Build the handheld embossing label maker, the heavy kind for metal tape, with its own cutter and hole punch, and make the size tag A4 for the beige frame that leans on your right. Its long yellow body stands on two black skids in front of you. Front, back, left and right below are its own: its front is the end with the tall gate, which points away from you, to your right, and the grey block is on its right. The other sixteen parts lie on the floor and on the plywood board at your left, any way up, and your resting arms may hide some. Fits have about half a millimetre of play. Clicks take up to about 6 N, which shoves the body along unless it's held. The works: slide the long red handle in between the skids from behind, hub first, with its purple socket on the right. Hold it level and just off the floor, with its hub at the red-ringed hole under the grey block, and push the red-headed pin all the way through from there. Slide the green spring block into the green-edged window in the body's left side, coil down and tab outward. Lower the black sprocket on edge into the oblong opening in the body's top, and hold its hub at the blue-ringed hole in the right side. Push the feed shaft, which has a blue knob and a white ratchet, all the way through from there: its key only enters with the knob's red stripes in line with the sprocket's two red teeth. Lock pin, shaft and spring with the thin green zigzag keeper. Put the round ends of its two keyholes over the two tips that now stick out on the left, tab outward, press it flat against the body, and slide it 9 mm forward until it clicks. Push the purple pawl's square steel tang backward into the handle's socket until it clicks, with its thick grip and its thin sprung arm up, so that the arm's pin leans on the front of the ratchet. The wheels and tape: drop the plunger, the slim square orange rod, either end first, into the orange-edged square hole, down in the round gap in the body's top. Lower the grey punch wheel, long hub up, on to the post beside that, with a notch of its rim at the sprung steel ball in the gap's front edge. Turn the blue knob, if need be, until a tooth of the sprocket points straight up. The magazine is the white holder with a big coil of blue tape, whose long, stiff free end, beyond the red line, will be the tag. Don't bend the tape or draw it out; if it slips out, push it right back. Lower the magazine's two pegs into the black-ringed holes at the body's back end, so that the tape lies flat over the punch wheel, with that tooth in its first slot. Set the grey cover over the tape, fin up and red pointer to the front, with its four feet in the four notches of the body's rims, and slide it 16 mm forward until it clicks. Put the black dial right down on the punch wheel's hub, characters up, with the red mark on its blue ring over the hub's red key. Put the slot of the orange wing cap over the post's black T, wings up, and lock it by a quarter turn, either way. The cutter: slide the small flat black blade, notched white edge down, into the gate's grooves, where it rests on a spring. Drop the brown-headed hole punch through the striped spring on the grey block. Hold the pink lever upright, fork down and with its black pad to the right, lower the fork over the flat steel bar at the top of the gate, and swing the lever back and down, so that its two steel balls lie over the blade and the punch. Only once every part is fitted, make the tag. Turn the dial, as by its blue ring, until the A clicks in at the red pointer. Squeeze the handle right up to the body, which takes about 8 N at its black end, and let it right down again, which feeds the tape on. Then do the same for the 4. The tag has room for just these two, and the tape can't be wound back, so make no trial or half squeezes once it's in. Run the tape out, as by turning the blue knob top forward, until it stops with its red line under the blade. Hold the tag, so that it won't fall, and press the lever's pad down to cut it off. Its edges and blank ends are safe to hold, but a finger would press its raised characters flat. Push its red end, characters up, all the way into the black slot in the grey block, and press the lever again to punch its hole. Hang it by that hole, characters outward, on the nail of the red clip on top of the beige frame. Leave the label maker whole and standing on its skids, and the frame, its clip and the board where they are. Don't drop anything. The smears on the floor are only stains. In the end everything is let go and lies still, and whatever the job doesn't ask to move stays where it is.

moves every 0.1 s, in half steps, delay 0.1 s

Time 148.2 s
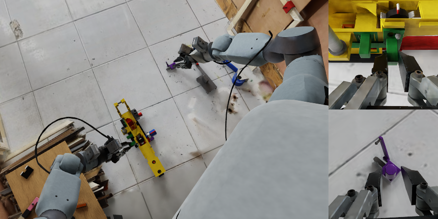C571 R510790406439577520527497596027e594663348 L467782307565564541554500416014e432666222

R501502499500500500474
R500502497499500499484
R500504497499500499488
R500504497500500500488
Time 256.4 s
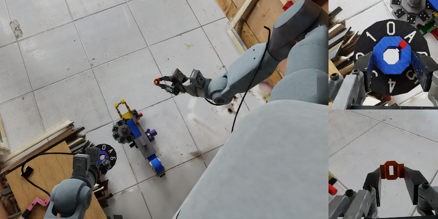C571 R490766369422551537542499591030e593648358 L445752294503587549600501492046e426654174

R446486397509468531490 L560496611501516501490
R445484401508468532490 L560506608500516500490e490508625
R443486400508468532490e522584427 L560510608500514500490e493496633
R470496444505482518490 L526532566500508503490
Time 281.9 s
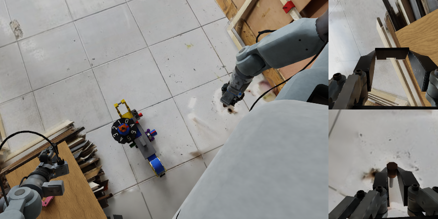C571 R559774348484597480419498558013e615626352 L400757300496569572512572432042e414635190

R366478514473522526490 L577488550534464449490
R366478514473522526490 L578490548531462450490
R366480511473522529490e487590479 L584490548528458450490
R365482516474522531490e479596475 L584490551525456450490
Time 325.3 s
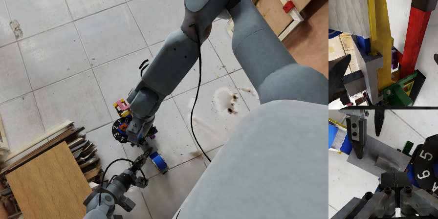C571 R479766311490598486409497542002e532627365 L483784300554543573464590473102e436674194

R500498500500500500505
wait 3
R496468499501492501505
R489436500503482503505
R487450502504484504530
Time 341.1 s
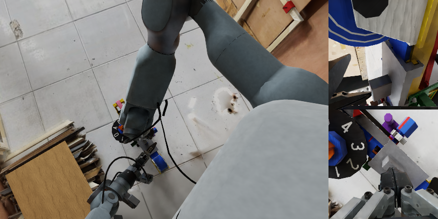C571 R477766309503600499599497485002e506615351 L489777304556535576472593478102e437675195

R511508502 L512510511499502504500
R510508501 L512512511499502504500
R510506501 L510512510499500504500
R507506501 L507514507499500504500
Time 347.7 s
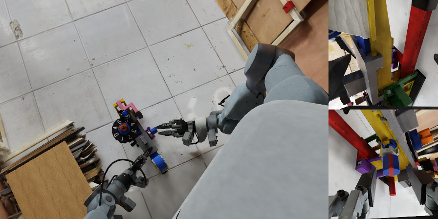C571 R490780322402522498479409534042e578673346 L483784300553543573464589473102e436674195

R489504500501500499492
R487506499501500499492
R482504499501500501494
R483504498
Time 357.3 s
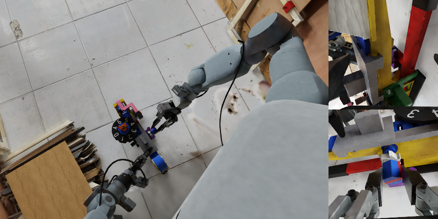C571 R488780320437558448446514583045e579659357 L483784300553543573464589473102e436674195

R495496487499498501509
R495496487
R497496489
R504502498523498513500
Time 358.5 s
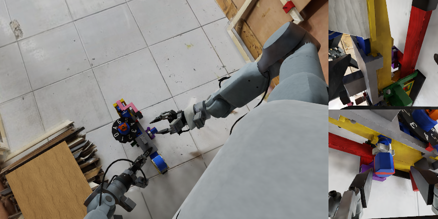C571 R487780325411545492461432561053e590663350 L483784300553543573464589473102e436674195

R507504484548500531486
R508506486526500516460
R508508488506500503460e507514484
R501500493500498500470e510504493
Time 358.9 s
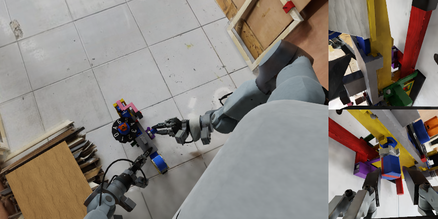C571 R488781323406533501471416545027e589670344 L483784300553543573464589473102e436674195

R498498493499498501478
R498498493499498501478
R498498493499500501478
R498498493
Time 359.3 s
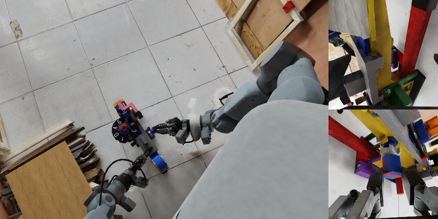C571 R488781323406533501471416545024e590671343 L483784300553543573464589473102e436674195

R498498493
R498498493
R498498493
R498498493
R498498496
R498498496
R498498496
R498498496
R498498496
R498498496
R498498496
R498498496
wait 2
R498500496483498486490
R498502496465498476490
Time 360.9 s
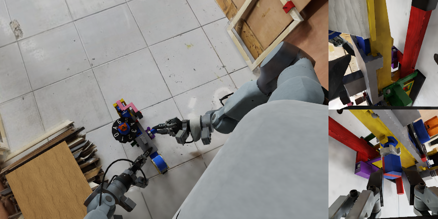C571 R488781323407536499468419550024e591669345 L483784300553543573464589473102e436674195

R498498496460498473490
R500498497460500473490
R500498497459498470490
R499496499459498470490
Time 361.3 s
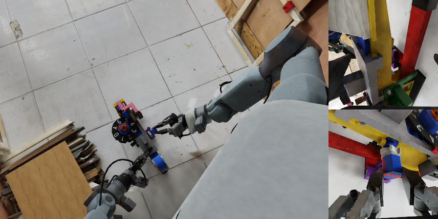C571 R488782322416553485454446571024e591662350 L483784300553543573464589473102e436674195

R499496499460498473490
R499498499460500473490e493488510
R499498501460498473490e489496506
R497498506462500473490
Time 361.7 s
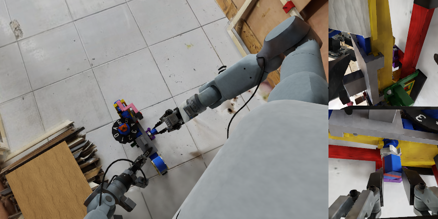C571 R489781320429562467445481582024e589658354 L483784300553543573464589473102e436674195

R496498510462500473490
R495498509460500473490
R495500511460500473490
R495500511462500473490
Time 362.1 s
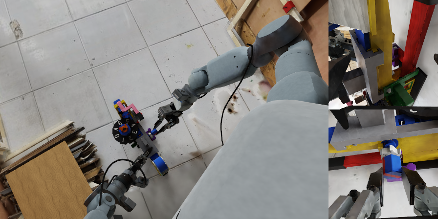C571 R490781319441563450445514582024e583660354 L483784300553543573464589473102e436674195

R493500513462502473490
R493500513461502472490
R493500513461502472490
R495500514461502472490
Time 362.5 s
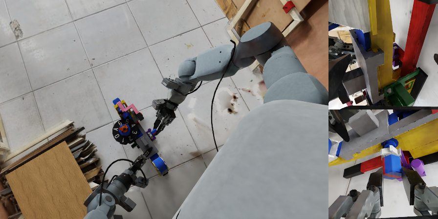C571 R490780318454556432451548573024e572666353 L483784300553543573464589473102e436674195

R493500516477502484490
R493502516496502496490
R496500513
R496500510
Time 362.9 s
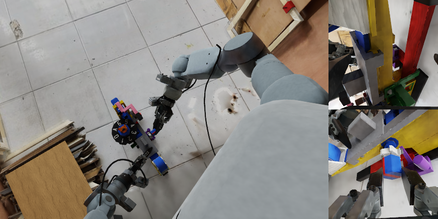C571 R490780319459550424456562565024e563671349 L483784300553543573464589473102e436674194

R498500511
R498500511
R496500510
R496500510
R496500510500504500530 L480476481499500501500
R496500510500504500530 L461452463497502503500
R500500506500500500525 L458430474496498504495
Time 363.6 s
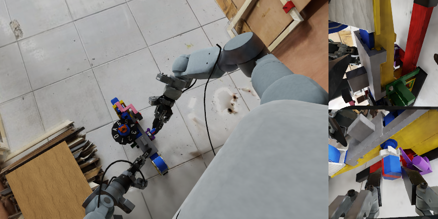C571 R489780320458550425457562565045e563671349 L479781295552545573463589472102e433670190

R503500503500500500508 L476416499496494502495
L501422517499492499469
L505438524499492499472
R512488514 L508450521499494499460
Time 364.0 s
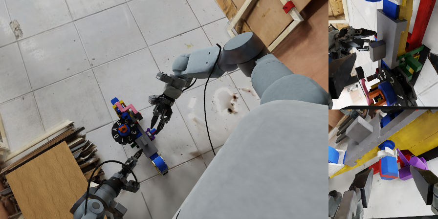C571 R489780320458551425457562566052e564670350 L475768296547548574464587466075e428661182

R521476530 L504450523499494499467
R508438538506506497500 L499452521497492500460
R490404534510514493500 L502452521497492500463
R469368518514520494500 L501442537494486500466
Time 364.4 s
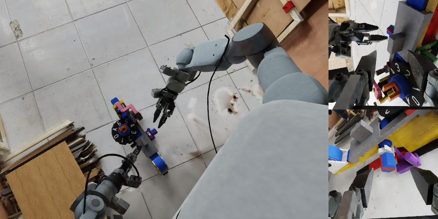C571 R491770330455556430464560571052e573661355 L475760299544551575466586462026e426658180

R458360501515524492500 L500434552490480499480
R455354493515524492500 L504448589483464495492
R453356494517524491500 L504474616476450494500
R442394509523536481500 L514484628474448489500
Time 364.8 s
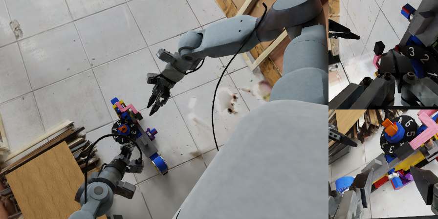C571 R484748334448567447483553583052e589643361 L472753311527560576477580445002e426659184

R430430519529546475500 L510490624474448487500
R428462515526548469500 L503518582484466491500
R426482524524550465500 L501546540496484496500
R422498528520552461500 L492550500496492499500
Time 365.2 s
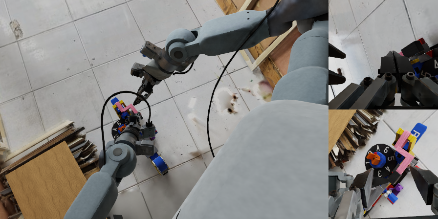C571 R469737341453586483527533590052e587640362 L475755332509569572501572431002e431669202

R419506534520556456500e353558513 L500520497e500500508
R422548536516556454500e327562503 Le495494506
R426590541513554454500e313566483
R442622533507544460500
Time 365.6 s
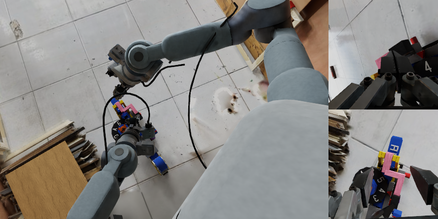C571 R453745346477597505565512575052e562652361 L475758331509569571502572430002e432670204

R457632542505540466500
R476620538503530476500
R484604529504520484500
R499562521503510491500
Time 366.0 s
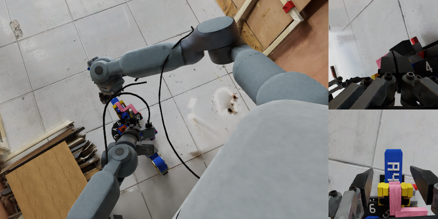C571 R445767352495599510580498560052e539661353 L475758331509569572502572430002e432670204

R506524508
R503504506
hold
hold
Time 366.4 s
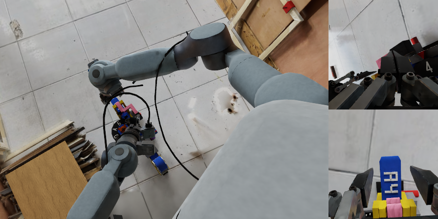C571 R446771353497599510581496559052e535663351 L475757331509569572502572430002e432670204

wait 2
R499510501500500500493 L499504501
R499516501500500500493 L499506501
R500518500500500500495 L499508499
R503518497 L501510499
R503518497e486492500 L501512499
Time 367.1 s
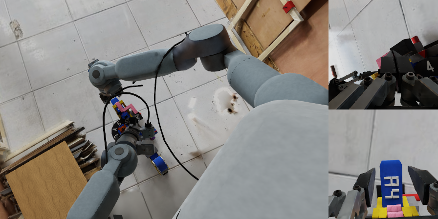C571 R445773353496599510581497559046e534663350 L474758332508569572502572431002e432670204

R501518499e483490501 L501512499
R500514506 L501510496
R500508503500500497460 L503506497
R501504499500500497460 L503504497
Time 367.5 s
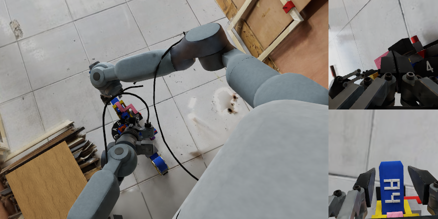C571 R445776353497599510581496559035e533662350 L474759332508569572502572430002e433671204

R501500499500500500466 L503504497
R501500499500500500470 L503504497
R501500499500500500470 L503504497
R500500500500500500470
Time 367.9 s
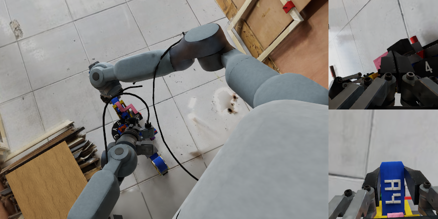C571 R445776353497599510581496559031e532662350 L474760332508569572502572430002e433671204

hold
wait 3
L500512500
R500500500 L501526499
L501532496
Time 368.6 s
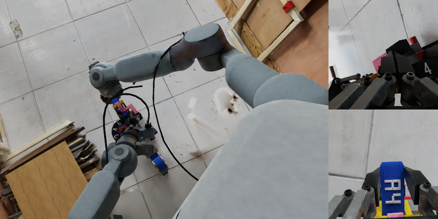C571 R445776353497599510581496559031e532662350 L474762332509569572502572431002e433672204

L501528496499498501500
Re492486506 L500522494
R499502501e490486507 L500520492496500502505
R499504501 L498520490497500500505
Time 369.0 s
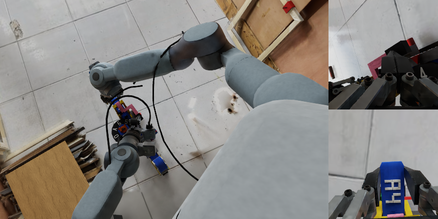C571 R445776353497599510581496559031e531661350 L475765332508569572502572431001e435673205

R499506501 L498520490497500500505
R499504501 L498520493497500500505
R500504500 L498518493
R500504500 L498518493
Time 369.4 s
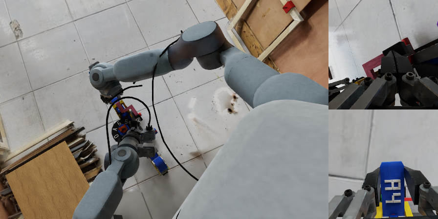C571 R445777353497599510581496559031e531660351 L474767332508569572502572430001e435674205

Re493490504 L498516493
Re493490504 L497514492
L495514490
L495514490
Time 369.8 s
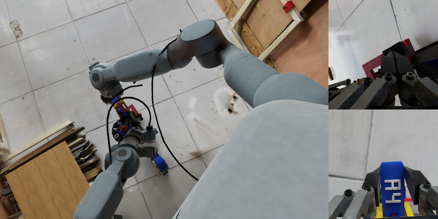C571 R445777353497599510580496559031e530660351 L475768332508569572502572431001e436674205

L495514490
L495514490
L495514490
L495514490
L497508492
L497502494
R499500501 L497498494
R497500506 L497494497
R495500509 L497490500
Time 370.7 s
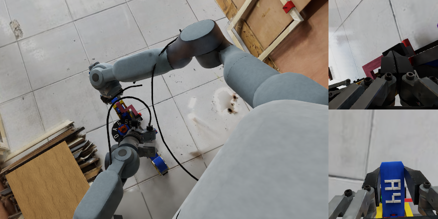C571 R445777353497599510581496559031e529659351 L475767331508570571502571430002e435674205

R495500509 L497486503500498500500
R497498506e490488505 L496490504
R499498504e493488504 L496496502
R500498506 L496498502
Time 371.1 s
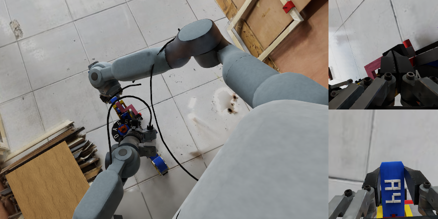C571 R444777354497599510581496559031e528659351 L475766332508570571502571430002e435673205

L496498502
L494498500
L494498500
L496498502
L494498500
L494498500
L494498500
L496498502
L494498500
L496498502
L496498502
L496498502
L496498502
L496498502
L496498502
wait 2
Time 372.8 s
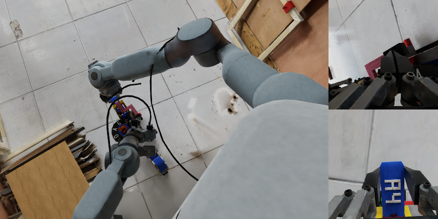C571 R444777355497599510581496559031e527658351 L475766332508570571502571430002e435673205

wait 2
R488500519499500499490 L499480501
R476500538496500499490 L496460502
R486498553496518499490 L482454513
R508500559497534497490 L468460519503502500500
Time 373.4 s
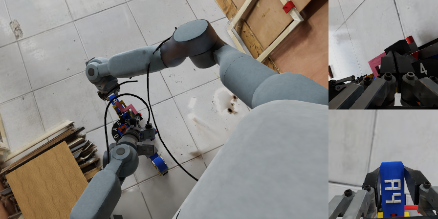C571 R441777359498600507582497557031e526658350 L473760332508570571503571430002e433671205

R540504548499550499490 L441480527
R561508535500562500490 L420494532
R574510523499564499490 L405502537
R568506515497562500490 L405500540
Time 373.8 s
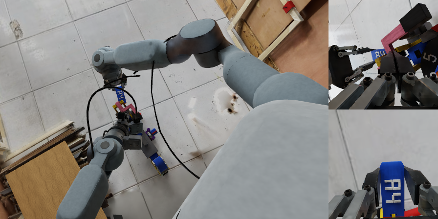C571 R452779369503600507598496518031e533660351 L459758338509570571502571430002e430668207

R567504502499562501490 L430512530
R572506491499562501490e578540496 L451524520
R573508475499562501490e582548486 L482528505
R570508470496564502490 L494524497
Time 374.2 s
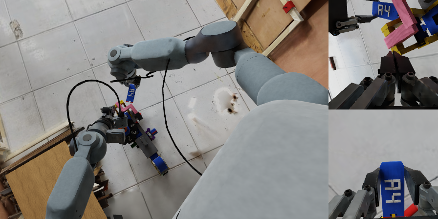C571 R465779371505600507598497478031e545664353 L449760342508569572502572430002e430666210

R568506465496562502490 L507520493497502500500
R568506462499562501490 L510520493
R566508441499560501490e578550458 L510518490
R560506427499560501490e577562441 L508516488
